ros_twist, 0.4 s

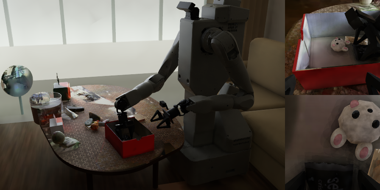R 589 157 23, -5 41 -91, 99 14 0, 66. L 438 248 138, 92 2 -40, 2 -100 1, 89. Camera 1034 1712 892, -31 -89 -34, -94 33 0

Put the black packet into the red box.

right_twist: {linear: {x: -0.001, y: -0.006, z: 0.096}, angular: {x: -0.02, y: -0.02, z: 0.00}}
right_gripper: {position: 0.066}
left_twist: {linear: {x: 0.000, y: 0.000, z: 0.000}, angular: {x: 0.00, y: 0.00, z: 0.00}}
left_gripper: {position: 0.089}
